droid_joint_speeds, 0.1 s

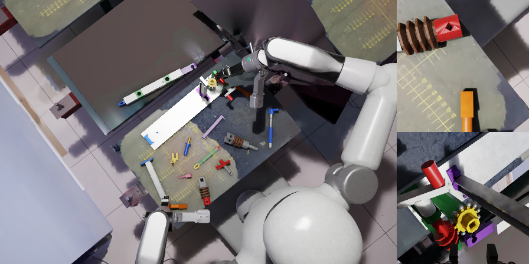R joints 107 59 -113 -90 -3 -33 42, 503 -190 124, 29 48 -83, 33 76 56, 29. L joints -120 78 133 -131 3 13 -75, 260 274 41, 0 -1 -100, -78 63 -1, 32. Camera 329 67 1302, 6 -5 -100, -63 -77 0

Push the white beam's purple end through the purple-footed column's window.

[0.00, 0.00, 0.00, 0.00, 0.00, 0.00, 0.00, 0.59, 0.19, -0.08, 0.04, 0.00, -0.18, -0.02, 0.30, 0.55]
